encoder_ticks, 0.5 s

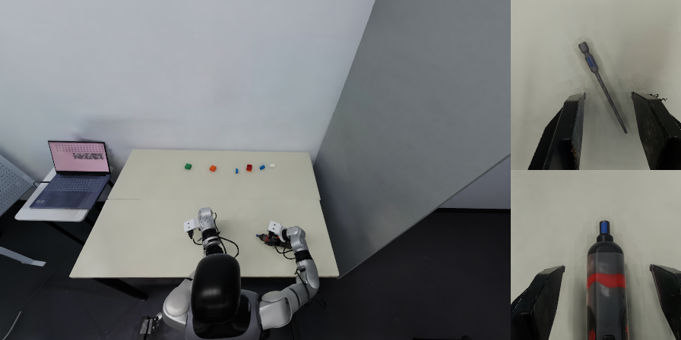R joints -38 -52 21 19 16 16 70, 323 -162 46, 23 67 -71, 95 -32 0, 63. L joints -88 -18 84 35 -11 4 88, 350 145 37, -5 18 -98, 96 29 0, 34. Camera -77 -62 1004, 65 -4 -76, -2 -100 3
1620,1457,2284,2264,2225,2234,2841,63,1049,1840,3005,2450,1925,2090,3044,34

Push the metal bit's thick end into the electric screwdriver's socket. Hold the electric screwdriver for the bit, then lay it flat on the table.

1627,1508,2305,2356,2195,2147,2818,59,1058,1856,3105,2498,1978,2073,2955,25
